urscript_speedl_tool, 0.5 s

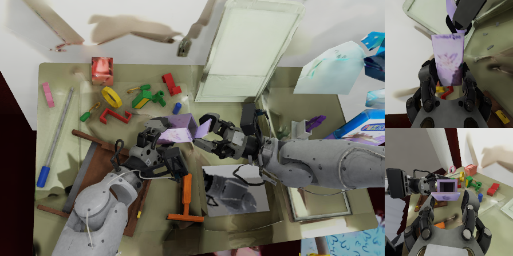R 194 711 292, -95 9 29, 30 29 91, 66. L 123 747 298, 56 10 83, 51 74 -44, 54. Camera 866, 22 90 37, 97 -24 0

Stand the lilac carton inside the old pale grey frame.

speedl(in_tool([-0.008, -0.001, 0.016, 0.01, 0.09, -0.01]), a=5) # right
rq_move(203) # right
speedl(in_tool([0.000, -0.001, 0.001, 0.00, 0.00, 0.00]), a=5) # left
rq_move(225) # left
